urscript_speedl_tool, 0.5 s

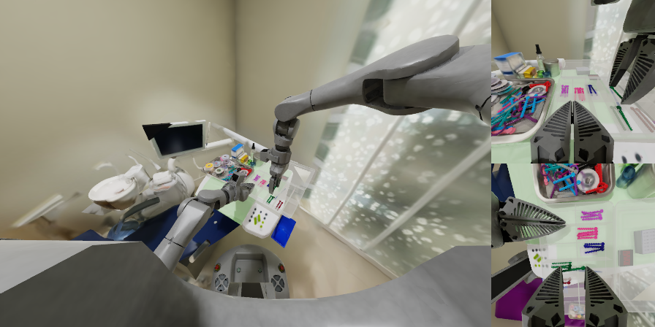R 149 525 501, 0 100 1, 63 0 78, 54. L 37 552 545, 52 47 71, 81 -1 -59, 2. Base. Camera 586, 0 59 81, 100 0 0

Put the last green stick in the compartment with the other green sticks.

speedl(in_tool([-0.005, -0.069, 0.025, 0.01, 0.00, 0.10]), a=5) # right
rq_move(150) # right
speedl(in_tool([0.000, 0.000, 0.000, 0.00, 0.00, 0.00]), a=5) # left
rq_move(254) # left
set_base([0.000, 0.000, 0.000])
